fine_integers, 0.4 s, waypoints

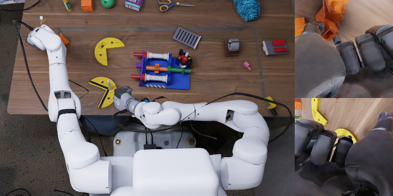R 372 130 65, 64 -28 -71, -41 -91 -1, 72, tips -66 -128 232, -65 -212 231, -25 -142 130, -7 -151 124, 12 -154 121. L 652 512 59, -8 -24 -97, 31 92 -25, 19, tips -51 151 225, -52 180 226, -20 146 129, -1 148 123, 18 153 118. Camera -14 54 1279, 29 -1 -96, -2 -100 0
37159,12967,6457,27092,-5824,11178,7156,-6629,-12800,23164,-6509,-21209,23137,-2532,-14185,13050,-698,-15051,12357,1220,-15445,12093,65231,51190,5917,-4994,-30349,3866,1944,-5098,15080,22490,-5230,17950,22594,-2039,14556,12909,-99,14847,12332,1814,15319,11844

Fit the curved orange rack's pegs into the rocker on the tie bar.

37134,12979,6452,27095,-5828,11181,7442,-6614,-12845,23167,-6483,-21141,23143,-2533,-14187,13048,-697,-15047,12361,1219,-15445,12092,65227,51187,7127,-4990,-30345,3886,0,-5098,15080,22490,-5230,17950,22594,-2039,14556,12908,-99,14847,12331,1814,15319,11843
